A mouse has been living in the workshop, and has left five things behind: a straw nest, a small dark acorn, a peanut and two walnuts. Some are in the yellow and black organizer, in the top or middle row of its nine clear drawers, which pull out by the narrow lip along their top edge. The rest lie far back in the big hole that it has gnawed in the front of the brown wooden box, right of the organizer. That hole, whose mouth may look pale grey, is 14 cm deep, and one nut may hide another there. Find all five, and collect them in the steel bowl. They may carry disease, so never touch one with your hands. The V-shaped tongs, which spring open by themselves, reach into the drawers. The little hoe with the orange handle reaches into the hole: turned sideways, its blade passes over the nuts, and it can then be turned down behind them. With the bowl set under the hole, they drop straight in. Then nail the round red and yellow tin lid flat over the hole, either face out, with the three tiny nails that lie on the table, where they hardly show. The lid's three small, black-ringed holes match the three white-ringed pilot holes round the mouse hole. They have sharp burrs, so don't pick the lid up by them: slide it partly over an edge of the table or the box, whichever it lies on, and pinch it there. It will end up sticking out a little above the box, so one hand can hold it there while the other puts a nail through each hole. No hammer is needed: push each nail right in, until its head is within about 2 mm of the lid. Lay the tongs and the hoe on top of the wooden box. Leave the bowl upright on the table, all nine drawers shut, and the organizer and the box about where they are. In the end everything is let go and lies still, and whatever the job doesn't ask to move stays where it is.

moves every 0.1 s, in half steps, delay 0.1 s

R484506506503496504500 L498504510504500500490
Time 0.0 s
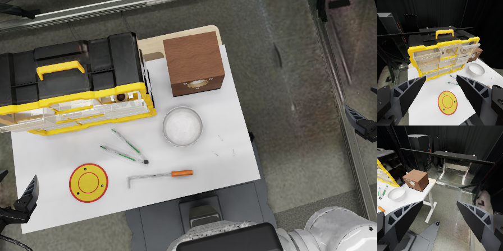C579 R601676301455558568583499555080e619644180 L402676256516558580598496483081e439679155

R471510510504492506500 L493508519509498500490
R439522522507484512500 L492510527514498498482
R417530531512478517500 L491512529516498499487e511500496
R392542537514472522500 L492512531516498499481e509496491
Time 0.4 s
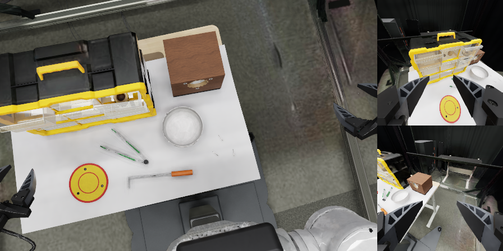C579 R592679304446551567578501562080e621647184 L400677260515551585599498483062e441681157

R378546542517468526500 L494520526511498496486
R371550539516466527500 L493516528513500495481
R370552536514466527500 L493512530517500497487
R370556514504468515500 L492512531516498499481
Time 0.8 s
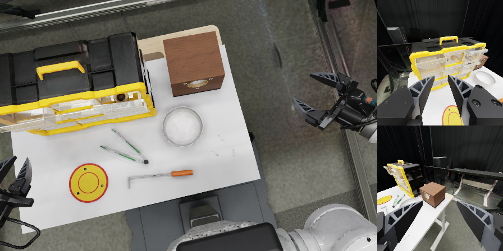C579 R568687313424530558562505579080e628652198 L398680266515542589599499484038e443683158

R369556491494468504500 L492512531514498498486e509516518
R372552462476470484500 L490512531514498498481e508516517
R377550442462474464500 L493512530515498496487
R379538425461474461500 L494510526514498498485
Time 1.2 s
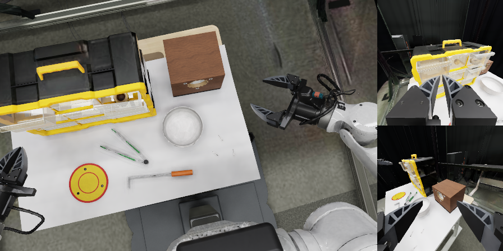C579 R539700308417544535545515588080e633646226 L396683273514531594599500486009e445687163

R383538416461472461500 L493508523512498499491
R386544413460472459500 L496506514
R392548411461470455500 L500502504
R395560404459470452500e330386709
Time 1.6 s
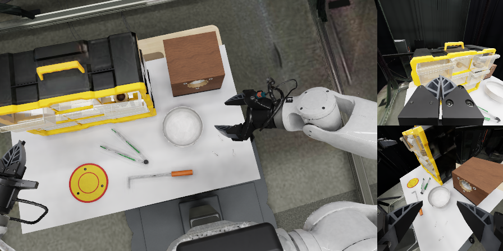C579 R519706295427567509538529588080e627627256 L396684276513526596599500486000e446689165

R397564405458468453500
R417568414492460461488
R431574425524452472488
R451578417533448476481
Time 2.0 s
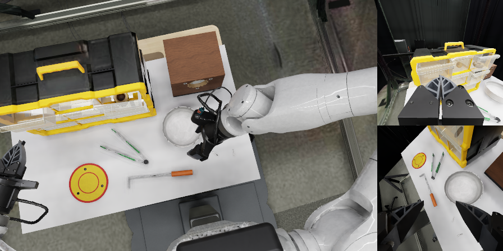C579 R499722276455588485524528593069e589615289 L396684276513526596599500486000e446689165

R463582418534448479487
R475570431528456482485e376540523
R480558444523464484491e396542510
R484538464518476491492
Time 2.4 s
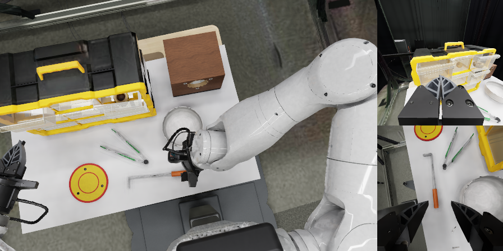C579 R494737263472596494496505600049e564620295 L396684276513526596599500486000e446689165

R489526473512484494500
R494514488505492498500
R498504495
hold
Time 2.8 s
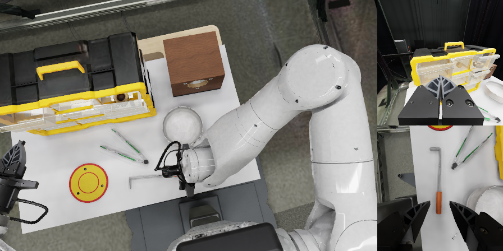C579 R493740260474596497489500599046e555623295 L396684276513526596599500486000e446689165

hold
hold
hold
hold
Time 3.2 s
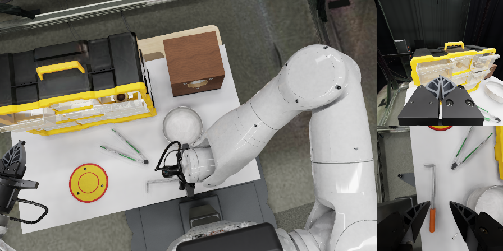C579 R493740260474596497489500599046e555623295 L396684276513526596599500486000e446689165

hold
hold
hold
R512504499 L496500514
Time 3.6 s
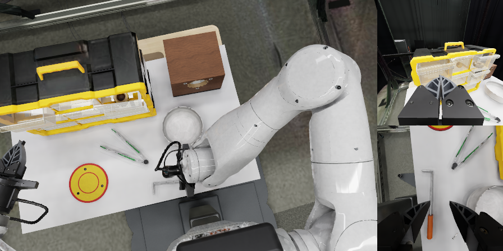C579 R493740260474596497488500599046e556623295 L396684276513526596599500486000e446689166

R524506496 L492502527
R548510492 L490502540
R565514489 L488500548
R574520489 L490498549
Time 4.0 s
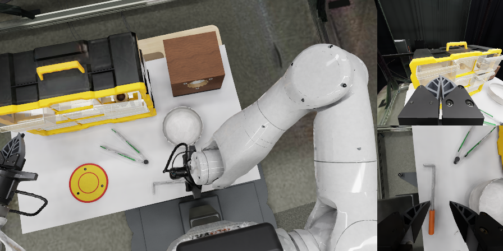C579 R499741258473596497488500599046e559624296 L394685282513526596599500487000e443690169

R575520487499502497500 L490498544
R561530487 L493498534
R548538487e526534501 L494498526
R533540491e517540501 L494500522
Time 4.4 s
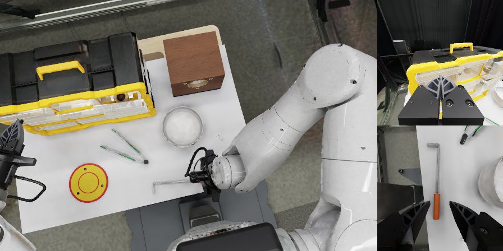C579 R512747256474596497488500599046e566626296 L393684290513526596599500486000e438691174

R522542495 L495500520
R509534500500502500494 L497500512
R504528500501502498494 L498500504
R499514502503500499460 L504502486
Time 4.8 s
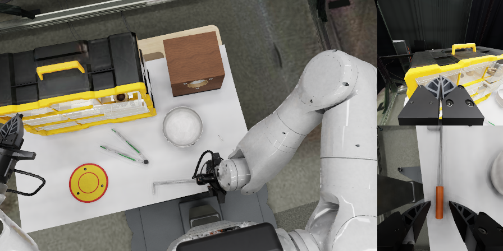C579 R516754255474597497490500599041e567632296 L392684293513526596599500486000e437691175

R500506500500500500460 L510502474
R500502500500500500474 L525504452
R500502500500500500484 L538506438498502499500
R500500500500500500484 L567522448491516505514
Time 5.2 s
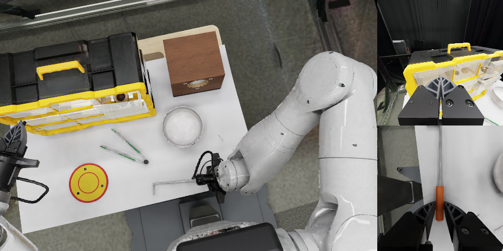C579 R516755255474597497490500599017e567633296 L396684287514526596599501486000e441691171

R500500500500500500484 L589534462484528510509
R501486507 L602542471479532512511
R501470512 L609544476479534512505
R511440527501504498490 L612544478479536512510
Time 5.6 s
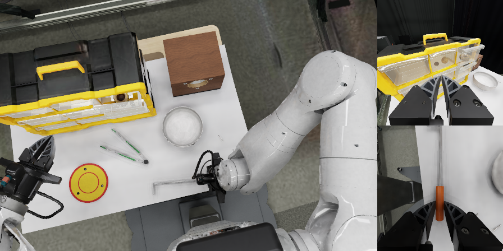C579 R516753255474597497490500599017e569631296 L414691279529537588594505467013e443686162

R520418538501506498490 L612544478479534512508
R540418556504534495490e598432476 L611546482481534513511
R563428568504562491490e622452462 L611550484481536513508
R556434573502574490490 L609552490481532511507
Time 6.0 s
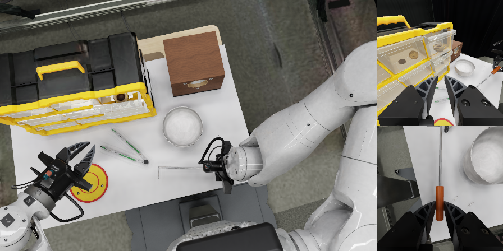C579 R525737266479598503514499599017e583617292 L439701276546554570581507442028e439681158

R545436583504574491490 L609552494484526510500
R532448573506572492490 L608554496488524507505
R528462558504572491490 L609556499488524506500
R527480533504572500490 L604558505488522507500
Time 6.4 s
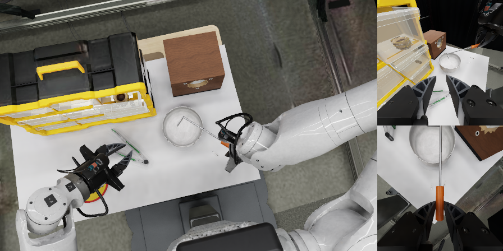C579 R534727278491599512559495581017e597612286 L458712275552563557571505430033e434680160

R525492516509572509490 L605556508488522507500
R525508490506568510490e545546484 L600552508490522506500
R520518481505566509490e532554493 L593552509490522506500
R509518486502554510490 L578544508491518505506
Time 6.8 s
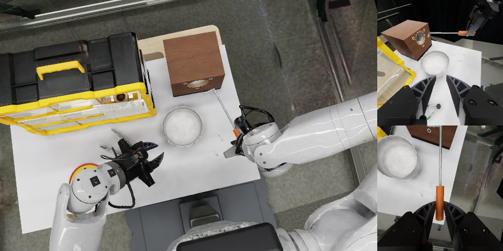C579 R539727281495597522592495540017e603617283 L479724276556571543559502419034e429684169

R504514497503542508490 L564534510494514504506
R502508505503530504490 L543524507496510503500
R500506504501520503490 L531516506498506504500
R497502505502510501490 L514508504
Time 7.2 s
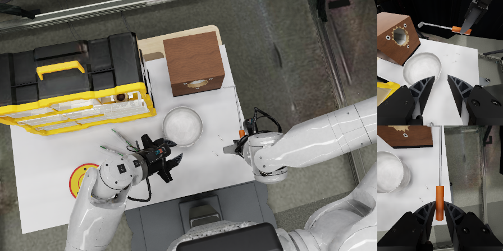C579 R540729280497597525599500512017e605623283 L491731277557574535552500414040e428688179

R500502500 L505500503
R499500502
hold
hold
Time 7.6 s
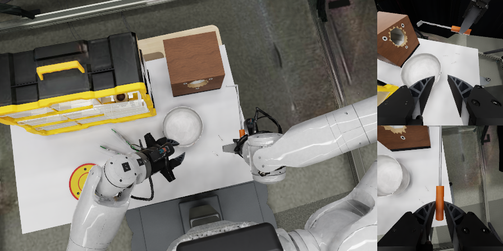C579 R540730281498597526600500509017e605624284 L492731278557575534551501414040e429689181

hold
L505510503
L512520508
L526532515
L534542521
L536542522
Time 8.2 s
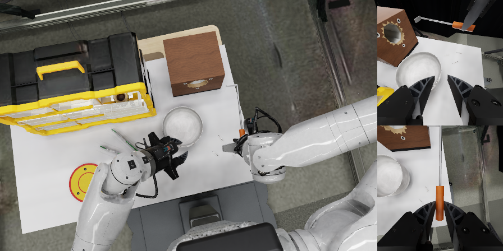C579 R539729281498597526600500509017e605624284 L495736280557575534551501414040e431691182

L533538520
L524528516
L517520510
L508508506501500498461
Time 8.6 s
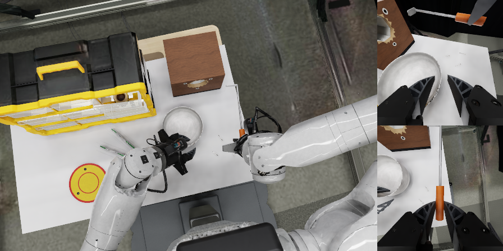C579 R539729281498597526600500509017e605624284 L501744283557575534551500414040e436694186

L504502502501502498461
L500500500500500500476
hold
hold
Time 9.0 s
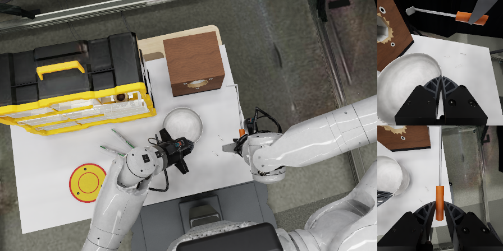C579 R539729281498597526600500509017e605624284 L502744283558574534551500414004e436695187

hold
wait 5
L507492508
L515484516
L530480530501506498497
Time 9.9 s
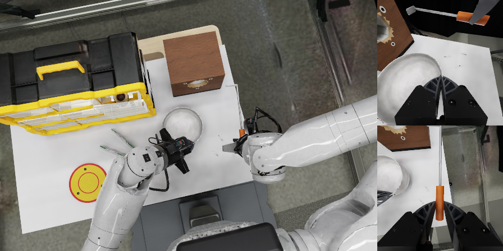C579 R539729281498597526600500509017e605624284 L503744284557575534551500414004e437695190

L538482540501512498497
L542490551503516499497
L543494558503518499497e523512582
L539500549502514501497e527510568
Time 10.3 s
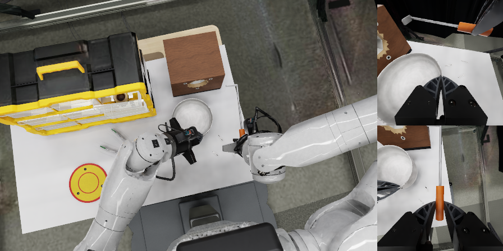C579 R539729281498597526600500509017e605624284 L511743292561575527542499409004e439698200

L533502542503508499497
L523508526
L513512515
L506506507500500500523
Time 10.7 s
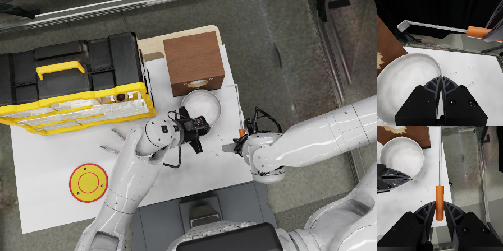C579 R539729281498597526600500509017e605624284 L515744298562574526539500408004e443699208

L503500504500500500523
L500500500500500500516
L500502500
hold
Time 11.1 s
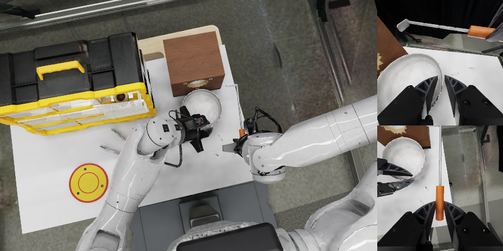C579 R539729281498597526600500509017e605624284 L516744298562574526539500408026e443699208

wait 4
L493488497
L484478492
L460460486
L443450480
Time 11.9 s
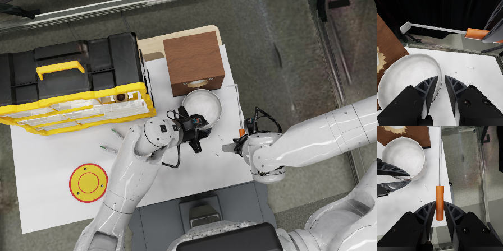C579 R539729281498597526600500509017e605624284 L513741297562574525538500408026e442698206

L428458479510486487500
L424474479520474476500
R486500498500498500490 L412500463522464468500
R471498495500496500490 L406506460523462465500e544474346
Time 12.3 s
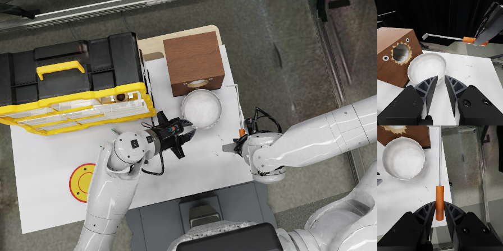C579 R539729281498597526600499509017e602624285 L497731295567558546552507415026e439695188

R446496492499492502490 L403514456519460465500
R429496491499490502490 L406512460520460463500
R425494491502488501490 L420514464517466468500
R429494491502488501490 L432514470512472475500
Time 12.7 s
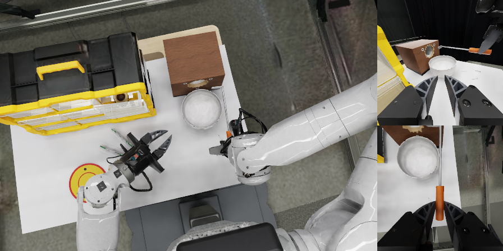C579 R528729279496597525599500515017e594625290 L481731289565533569571505430026e447691168

R448496493500492500490 L455506483509482482500
R464498496 L468506489505488489500
R483500499 L485502495503494495500
R495500497 L495504497
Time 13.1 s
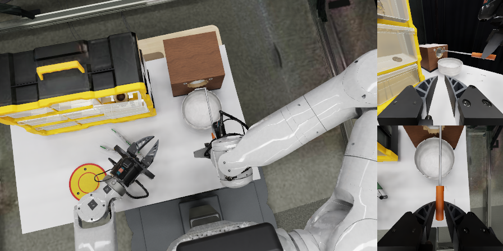C579 R518728278495597525598500519017e584626294 L472732286559521578580500440026e452689163

hold
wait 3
R497500512
R493500528
R488498548
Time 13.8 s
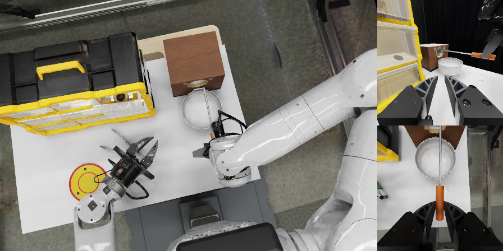C579 R518728280496597525598499520017e583626294 L472733285559521578580500440026e452689162

R489498557
R489498561
R488498563
R485498573
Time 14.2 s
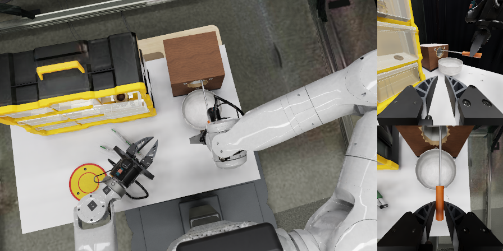C579 R516728290496597525598499520017e584625293 L472733285559521578580500440026e452689162

R485498584
R483496587e503508499
R483496587e499512502
R486500571
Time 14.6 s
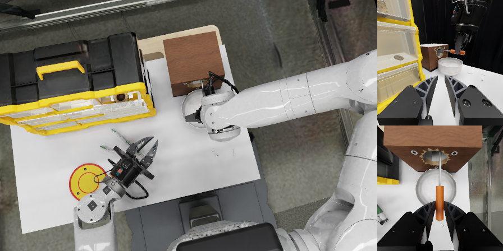C579 R513728305496597525598499520017e584626294 L472733285559521578580500440026e452689162

R490500557
R492500540
R493500534
R494502517503500495490
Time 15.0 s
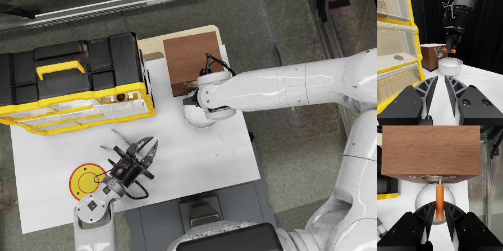C579 R511728315496597525598499519017e582627294 L472733285559521578580500440026e452689162

R499504506503500488490
R500508500504498473490e447514510
R504512502506500463490e422518512
R494512499507498461490
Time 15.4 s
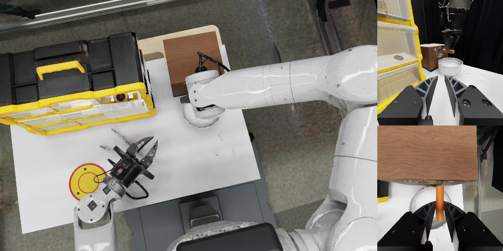C579 R512729317513595528596481519017e571629296 L472733285559521578580500440026e452689162

R499514502509498458490
R499514502509498462490
R497512501506500468490
R499508502505500476490
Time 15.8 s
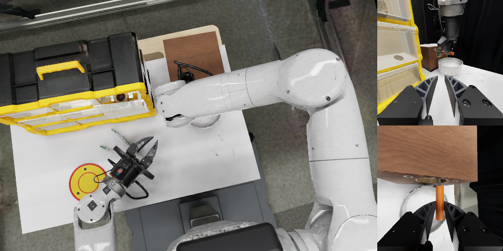C579 R512731317538586534587455517017e554631296 L472733285559521578580500440026e452689162

R499506502503500484490e453498491
R506504487501500494490e476486495
R507500477
R512500455
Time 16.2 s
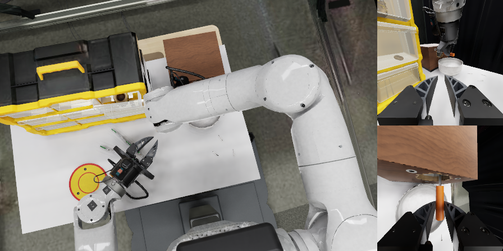C579 R512732314543583535584449517017e547632294 L472733285559521578580500440026e452689162

R516498443499500502490
R517498437
R516498439499500502490
R514500438
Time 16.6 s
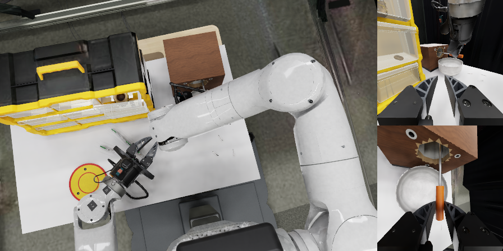C579 R514732303542584534585450517017e548630295 L472733285559521578580500440026e452689162

R515500441501500503490e495484497
R512500451e492482498
R511498459499496502490
R509500462
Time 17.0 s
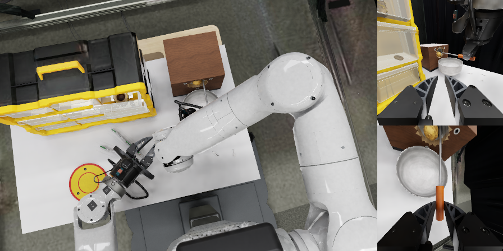C579 R517732290541584534586452517017e547629294 L472733285559521578580500440026e452689162

R508500464498500504490
R507500466
R507500466498500504490
R508500469
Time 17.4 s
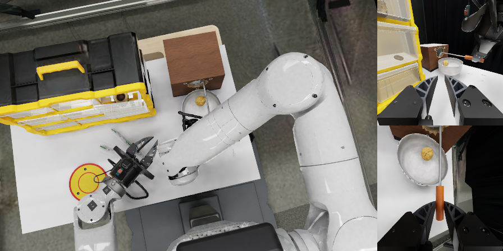C579 R519732284539585534587453517017e547629294 L472733285559521578580500440026e452689162

R507500472e490492498
R502500486e490492498
hold
hold
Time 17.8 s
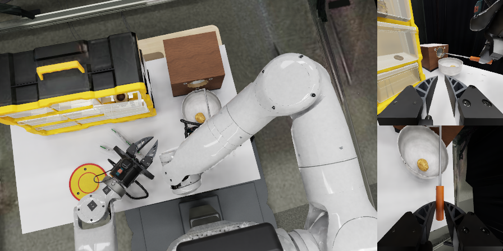C579 R519732279539586533587454517017e546628294 L472733285559521578580500440026e452689162

hold
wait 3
R504488497500494509490
R507474494501490516490
R519452493502482529490
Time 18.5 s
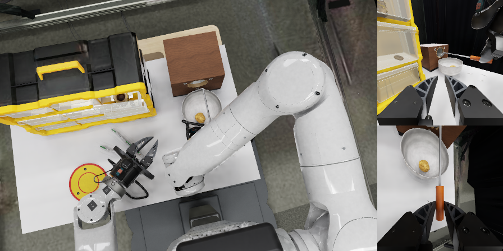C579 R520730279532588535589459521017e553623294 L472733285559521578580500440026e452689162

R521436497500474542490
R538438527493462534490
R545448559489452523490
R545460592489454515490
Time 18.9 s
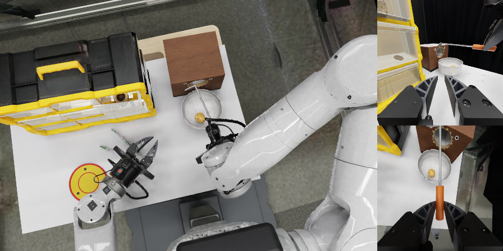C579 R523720282502593536587481545017e574612292 L472733285559521578580500440026e452689162

R542472608489456510490
R535478623491460509490
R531482625491462509490
R522486626492462507490
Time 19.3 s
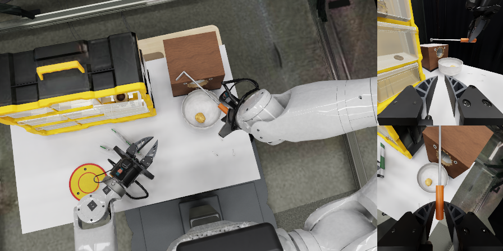C579 R530714306480595522562495578017e600604280 L472733285559521578580500440026e452689162

R518490626492464507490
R511496612494466504490
R508500601497470501490
R501504591499470497490 L516500503495506506500
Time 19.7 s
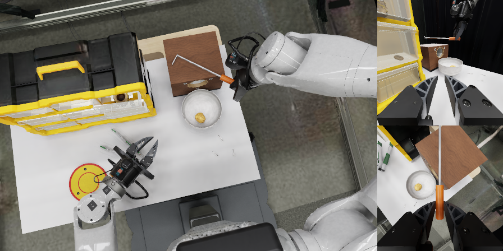C579 R532713328472595510538501592017e599606282 L472733285559521578580500440026e451689163

R502508589502470496490 L532500506490512511500
R498512588503470495490e440526538 L556492513486520520500
R496514587501470494490e433536539 L569494517483526527500
R485512584500470496490 L577486523484530528500
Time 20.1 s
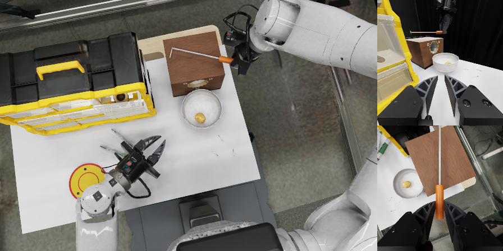C579 R531715345473596504516501599017e587610289 L481734287564539567572502431026e448690167

R485510584502472496490 L577488523483530527500
R487512565502480496490 L577486523483530527500
R492514549502486496490 L577486525483530527500
R494520526500492500490 L574484526485528526496
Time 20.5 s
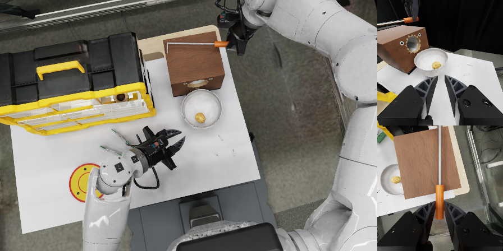C579 R529716357474597500500500600017e575617294 L495734289566559547558501418026e441694180

R499524511 L569486528485528526500
R500514500500500500520 L550490521489522519500
R498504499502500501520 L534488523496514514500
R497502501502500501516 L515496510498506508500
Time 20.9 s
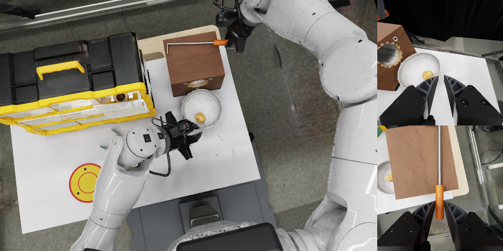C579 R528720359474597500498500600034e572621295 L508733293561574528543499410023e437697201

L506496505
R502486501
R505474498 Le512504497
R508456497 Le515506496
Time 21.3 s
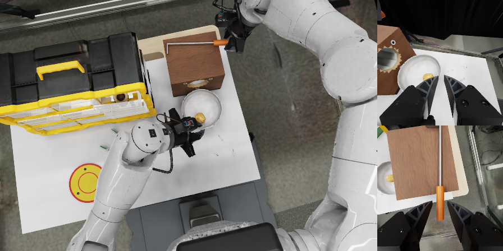C579 R528718359474597500497499600035e572619295 L508732294561574528542500409023e438697204

R512448494
R511458496
R510472498
R505488498
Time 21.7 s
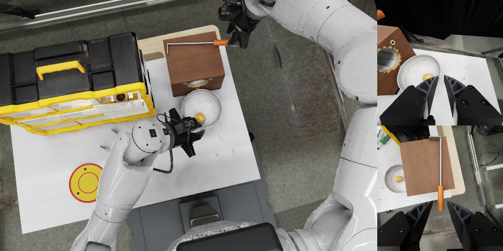C579 R529709358474597500497499600035e575614293 L509732294561574528542500409023e439698204

R504496500
R504502500
R504502500
R504502500
R504502500
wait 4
